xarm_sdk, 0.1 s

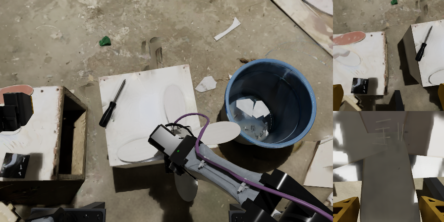R 175 -48 343, -3 -2 -100, 12 -99 2, 59. L 271 330 671, 46 1 -89, 1 -100 0, 93. Camera 143 1 1174, 22 1 -97, 1 -100 0
right.set_servo_cartesian([174.5, -48.2, 342.8, 179.0, 1.9, 6.7])
right.set_gripper_position(538)
left.set_servo_cartesian([270.8, 330.3, 671.3, -179.8, -27.2, 0.7])
left.set_gripper_position(850)

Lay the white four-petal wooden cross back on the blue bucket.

right.set_servo_cartesian([208.0, -117.3, 367.1, 179.2, 2.2, 8.4])
right.set_gripper_position(443)
left.set_servo_cartesian([270.6, 330.2, 671.4, -179.8, -27.2, 0.6])
